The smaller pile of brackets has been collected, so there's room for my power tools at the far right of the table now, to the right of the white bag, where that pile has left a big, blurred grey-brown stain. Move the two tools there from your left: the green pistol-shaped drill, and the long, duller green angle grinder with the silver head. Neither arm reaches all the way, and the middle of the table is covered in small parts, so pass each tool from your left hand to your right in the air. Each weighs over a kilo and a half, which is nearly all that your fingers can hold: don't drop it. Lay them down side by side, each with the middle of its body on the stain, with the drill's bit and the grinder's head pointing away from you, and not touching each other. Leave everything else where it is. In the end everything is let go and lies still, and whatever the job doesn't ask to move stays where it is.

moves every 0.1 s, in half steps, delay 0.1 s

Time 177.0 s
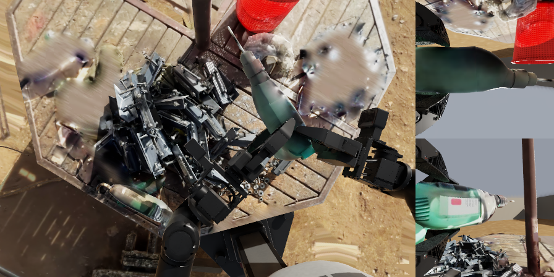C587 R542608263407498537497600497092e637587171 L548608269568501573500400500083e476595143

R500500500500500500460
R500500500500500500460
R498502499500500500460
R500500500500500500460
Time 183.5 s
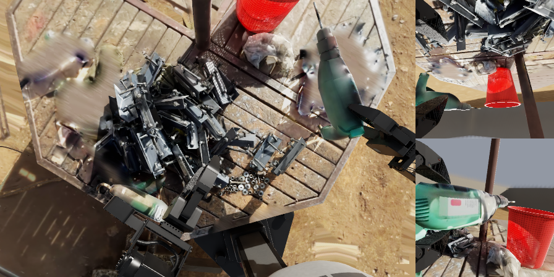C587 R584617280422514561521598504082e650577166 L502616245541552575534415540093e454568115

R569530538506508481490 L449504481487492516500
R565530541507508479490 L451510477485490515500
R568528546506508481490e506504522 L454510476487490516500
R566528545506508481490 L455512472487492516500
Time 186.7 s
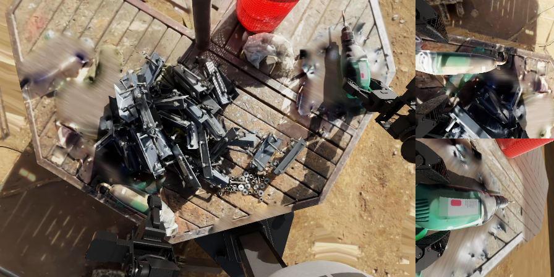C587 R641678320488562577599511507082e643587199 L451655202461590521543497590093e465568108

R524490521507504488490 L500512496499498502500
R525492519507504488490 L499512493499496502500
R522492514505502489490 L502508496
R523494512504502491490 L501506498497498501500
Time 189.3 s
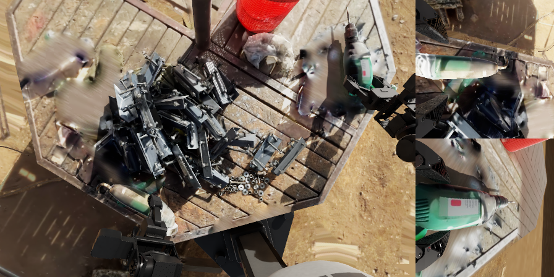C587 R644678322493560579600504506082e642587200 L450658201459589518541500591093e467570109

hold
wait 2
L501508498
L502514496500504500500
R500502500500500500507 L504530491
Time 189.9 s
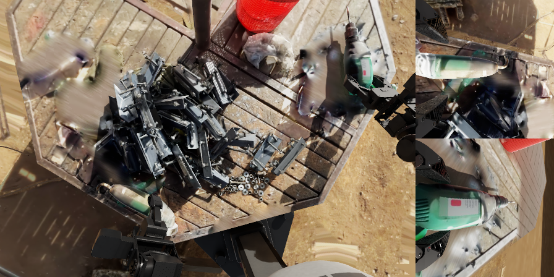C587 R644678322493560579600504506082e642587200 L450659201459589519541499591093e468570109

L503542488499506502500
R500502500500500500514 L502552490497506501500
R499504497498500499510 L502558490
R498510484494500500508 L502556496
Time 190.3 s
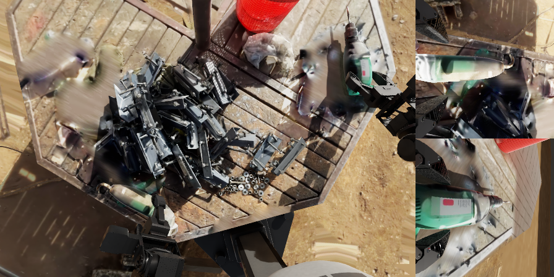C587 R644673326493557582600504506087e642587200 L451668200459589521545500589093e469572110

R496520468489500500500 L502554496
R500492474 L500544500500502500493
R500476474 L501538498500502500493
R499462467 L501526498500500500493
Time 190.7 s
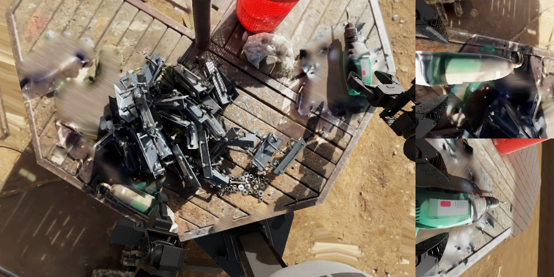C587 R644669323493559581600504506091e646585196 L451677199460589521545500589089e470575112

R497456460 L501518498
R496454457 L498508499
R496464457
R496474459
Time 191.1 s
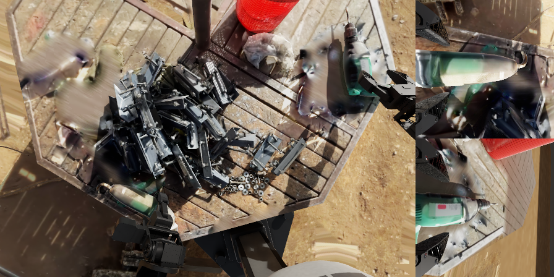C587 R643657319493559581600504506091e652581189 L451679199460589521545499589085e471576113

R498494469
R498500473e500498478
R499500471
R499496476
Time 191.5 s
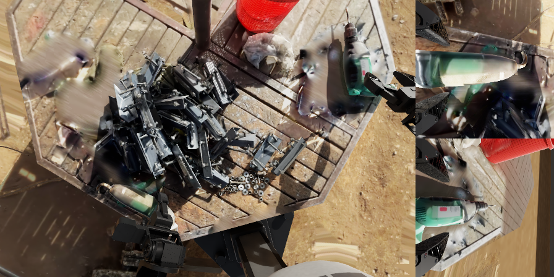C587 R642652316493559581600504506091e654579184 L451679199460589521545500589085e471576113

R499502476
R499506476
R500508478
R500508478
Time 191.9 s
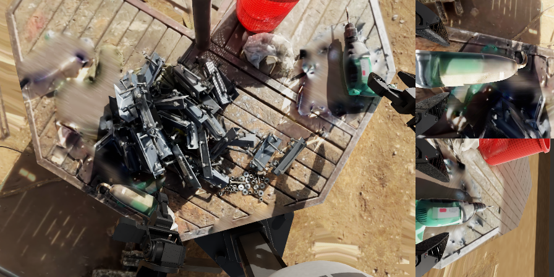C587 R642648314493559581600504506091e655577182 L451679199460589521545500589085e471576113

R500508478
R500510478
R501512481
R501516483
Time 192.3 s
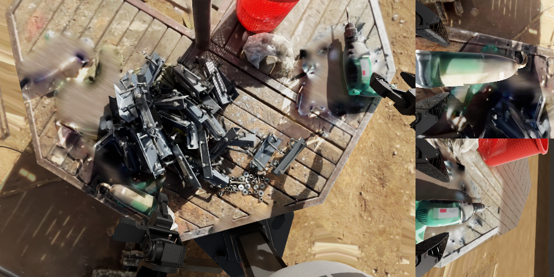C587 R642646313493559581600504506091e655577181 L451679199460589521545500589085e471576113

R501520483
R501520483
R500520485
R500516489
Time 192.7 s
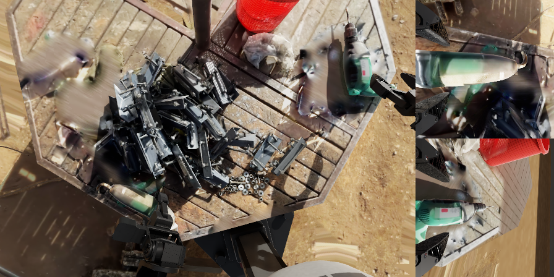C587 R642647312493560580600504506091e656576180 L451679199460589521545500589085e471576113

R499510493
R498506495
R499504497
hold
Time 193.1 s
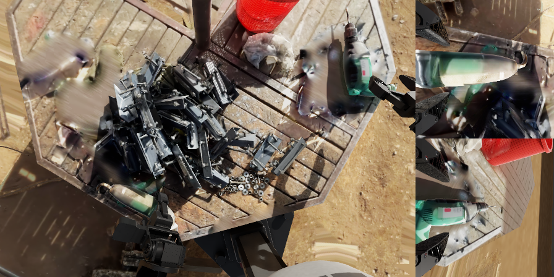C587 R642648311493560579600504506091e656576180 L451679199460589521545500589085e471576113

hold
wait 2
L500500500500500500460
L500500500500500500460
L500500500500500500460
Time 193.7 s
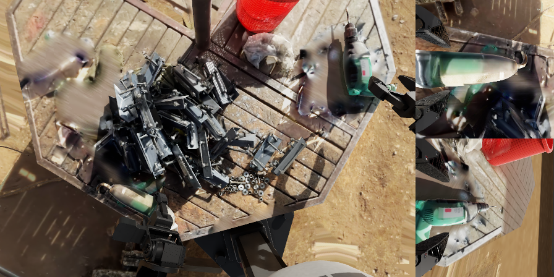C587 R642649311493560579600504506091e655576180 L451679199460589521545500589062e471576113

L500500500500500500460
L500500500500500500460
L500500500500500500460
hold
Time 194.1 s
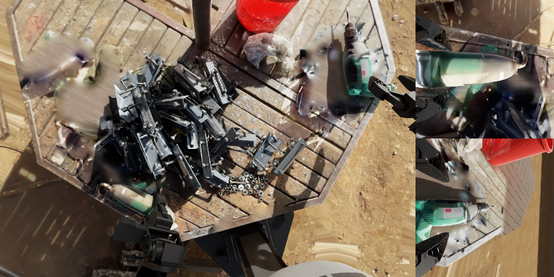C587 R642649311493560579600504506091e655576180 L451679199460589521545500589062e471576113

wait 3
L500500500497500501490
L500500500494500504490
L501498498486502507490
L499496497481502509490
L498494495475502513490
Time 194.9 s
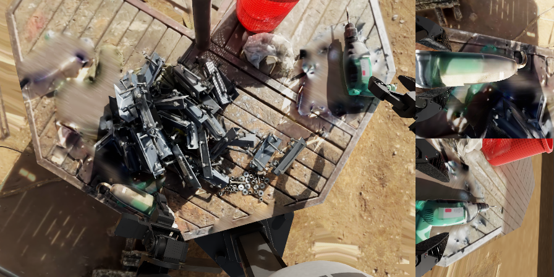C587 R642649311493560579600504506091e655576180 L451679199456589514546509588062e471579116

L496492494471504516490
L496490498471506518490
L495486502473508519490
L493482506474512520490
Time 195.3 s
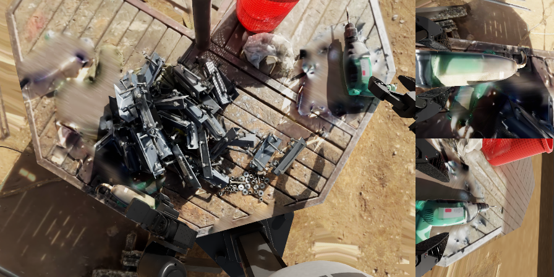C587 R642649311493560579600504506091e655576180 L451678196447584497548533581062e472585124

L492478510474516520490e527528535
L489474511475518522490e540528528
L491472507478516521490
L487464505482518523490
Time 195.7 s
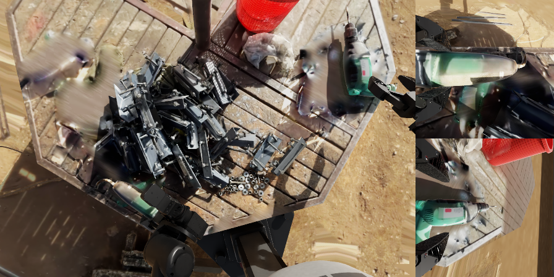C587 R642649311493560579600504506091e655576180 L451675197435575491553554565062e477589129

L485460505484520522490
L482450506489524521490
L482442506493526523490e507490479
L482434506498530521490e495480465
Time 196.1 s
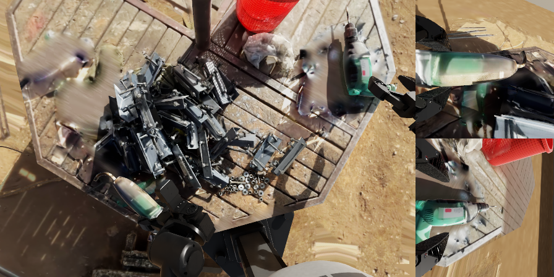C587 R642649311493560579600504506091e655576180 L449669197425566496556567549062e482589127

L484432506500532515490
L482426507503534512490
L478420510506534511490e462454447
L481426509506528511490e479458452
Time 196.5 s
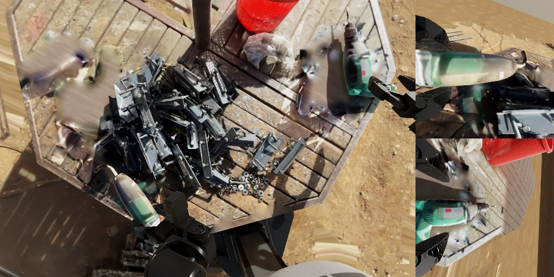C587 R642649311493560579600504506091e655576180 L448658197423562516563570534062e476583119

L482434506505520509490
L482450507506514507490
L481458509508510508490
L485470509506504507490e514492487
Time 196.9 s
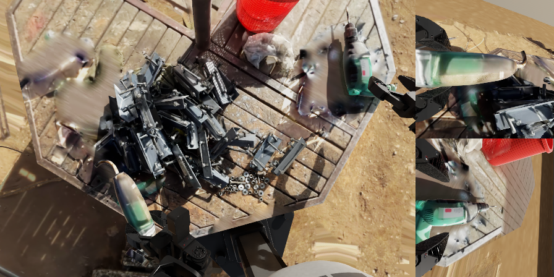C587 R642649311493560579600504506091e655576180 L447652197425561526566570527062e473577113

L487474510503500508490e525502493
L488478508504496506490
L485478509506496507490
L485476511506496507490
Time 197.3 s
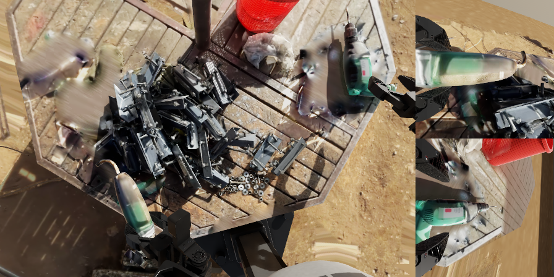C587 R642649311493560579600504506091e655576180 L447651197425561526566570526062e474576112

L485478511506498507490
L487482510505498504490
L494490504
L497494503
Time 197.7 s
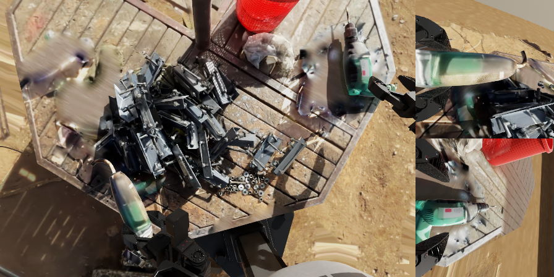C587 R642649311493560579600504506091e655576180 L445649198423558527564571528062e474576112

hold
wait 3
L500494500500504500490
L497490501500508500490
L495480507500516500490
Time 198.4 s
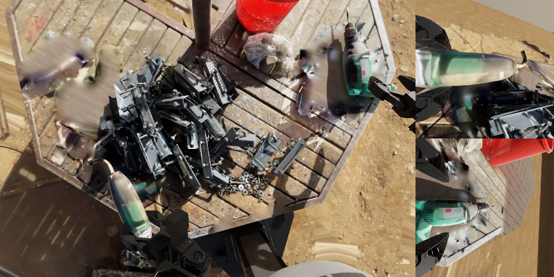C587 R642649311493560579600504506091e655576180 L446647198424558529565571527062e472574111

L492472510500522500490e469466481
L488458512499530502490e448448478
L489450511499534502490
L489448517499538502490
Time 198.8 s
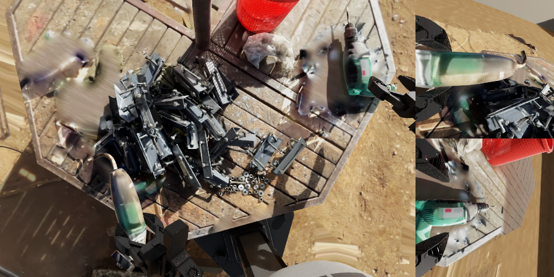C587 R642649311493560579600504506091e655576180 L444640200431559542569571514062e462565108

L489448521499538502490
L492456529499540502490
L496462535499540502490
L500472541499540502490
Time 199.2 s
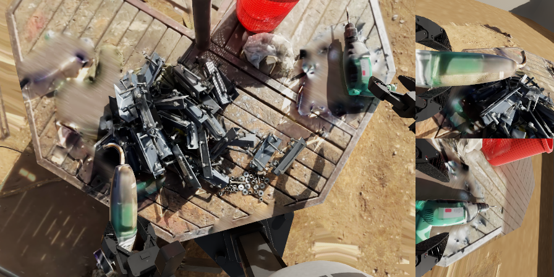C587 R642649311493560579600504506091e655576180 L443632205445559559570571494062e445548110

L503478545498540504490
L504482547498540504490
L503482549499540502490
L502482551498538504490
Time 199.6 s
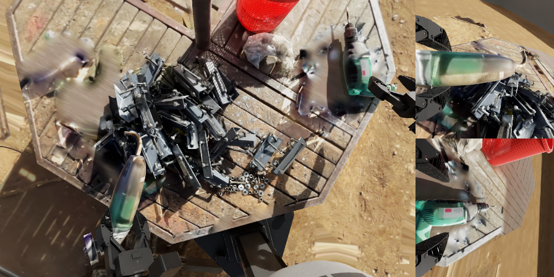C587 R642649311493560579600504506091e655576180 L445628215464559572565572474062e434535117

L501486548498538506490
L514490549500536504490
L518490549501534503490
R494496493503498497500 L531496550499532502490
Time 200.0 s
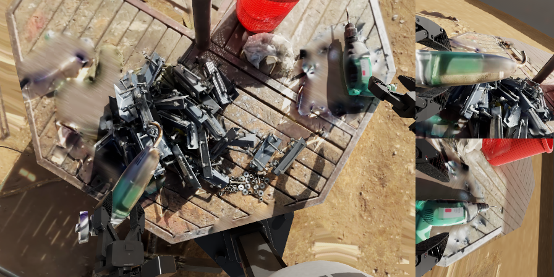C587 R642649311493560579600504506091e656576180 L448626224482559579554573458062e429529122

R488494486504496495500 L537496550498528504490
R477496473505492493500 L545496554501528503490
R471492466506488490500 L549496553501528503490
R461490453508486486500 L548496555501528503490
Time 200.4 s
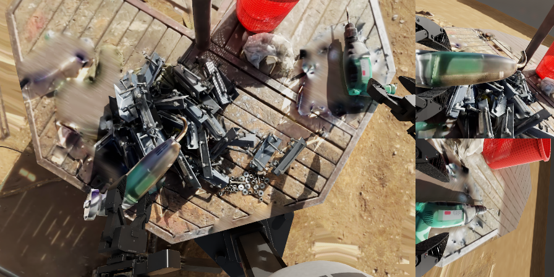C587 R638646308492557582599498511091e656575175 L458626234497560580544573448062e425529130

R457486447510484482500 L548496555501528503490
R452488443510482482500 L548496557501528503490
R452486443511482485500 L551494558501528503490
R452488443511482485500 L552494557503528503490
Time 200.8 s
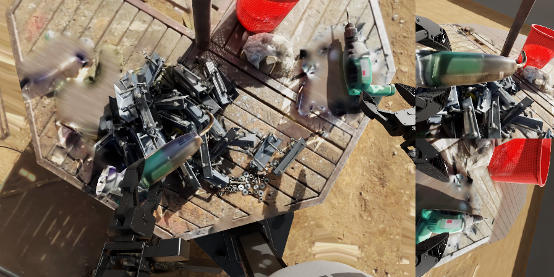C587 R629642299488550586596484522091e657570168 L468626243511561579532573439062e421531141

R455488442510482482500 L552494557503526503490
R454486444510482482500 L555496549501524503490
R452484443511482483500 L557496546501522503490
R452486443511482485500e501476468 L557498539500518500490
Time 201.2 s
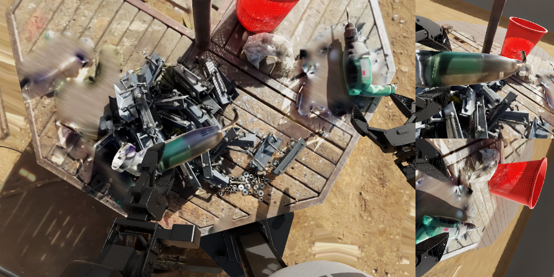C587 R620637289483544589590469532091e659565161 L480626252524560576519574435062e418533156

R452488443509482484500 L559500536500514500490
R455486446509482484500 L562498537502514501490
R453484446511482483500 L564496538504514502490
R454484444511482483500 L566498534502514501490
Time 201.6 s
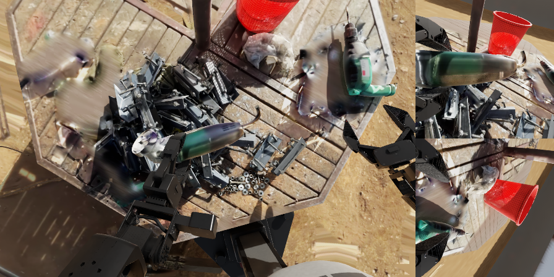C587 R611634279477538590580455539091e659560157 L493626257531561573513574433062e419534171

R452486443509482484500 L564500533502514501490
R453484446509482484500 L565498536503514499490e522502583
R453482446511482485500 L564496538503512499490e525502580
R453482446511482483500e501478483 L564496538502514501490
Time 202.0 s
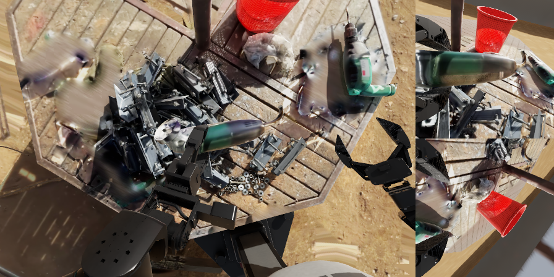C587 R602630268470534589568442545091e661555154 L506627262538561569507573432062e422536187

R453484446511482483500e499478482 L565496536502514501490
R455484446511482485500 L565498536502514501490
R455484446509482484500 L565500536503512499490
R454484450510482482500 L565498536503512499490
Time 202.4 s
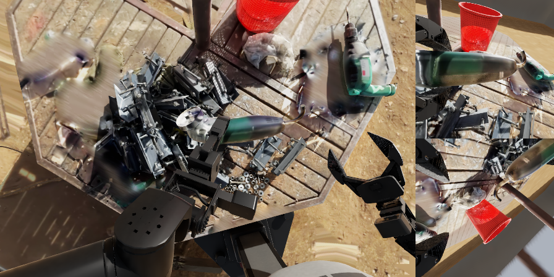C587 R592626258462530588554430547091e661551152 L519628267545561566500573432062e428537199

R452482454511482483500 L567498537503512499490
R452486469511484485500 L569496538501514498490
R449490483511484485500 L570496536500514500490e542498555
R444492505513482486500 L565494536502512501490
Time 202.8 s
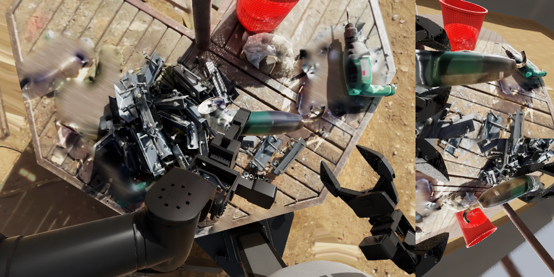C587 R582623251455528585538420547091e662550152 L532629272550561561493573432062e435539209

R441494521513482486500 L564492538503512499490
R441494532513482484500 L556492537503510497490
R442494534513484486500 L546494530503508499490
R464494524508490492500 L526496520
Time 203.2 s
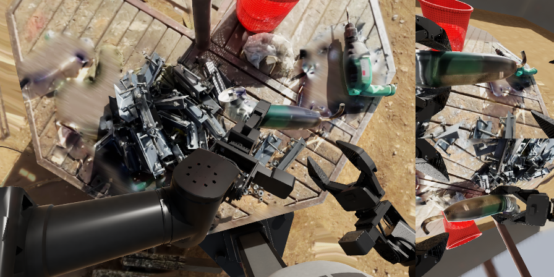C587 R571623256447527581523413544091e661557156 L543630276555561557488574433062e442540216

R470496520508492492500 L516492518
R468500519508490490500 L511492515
R467496521508490492500 L511492515501502498490
R479498515505494493500 L507492514
